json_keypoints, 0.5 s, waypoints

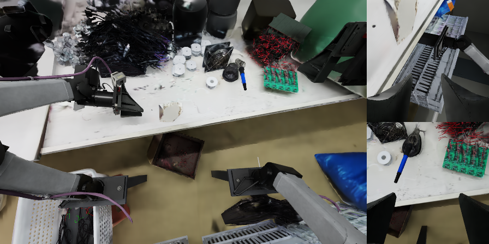R 270 -357 307, 85 -2 -53, -2 -100 0, 87. L 274 142 87, 4 -93 -36, -1 -36 93, 39. Camera 56 -4 551, 33 -4 -94, -6 -100 2
{"right": {"points": [167.7, -354.6, 370.7, 270.7, -303.1, 307.4, 268.4, -410.1, 307.1]}, "left": {"points": [268.9, 253.9, 130.0, 273.4, 131.4, 114.7, 273.8, 152.6, 59.4]}}

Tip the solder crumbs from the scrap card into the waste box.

{"right": {"points": [167.8, -354.6, 370.9, 270.8, -303.1, 307.7, 268.6, -410.1, 307.4]}, "left": {"points": [268.0, 253.9, 129.2, 272.1, 131.3, 113.4, 271.9, 152.9, 57.9]}}
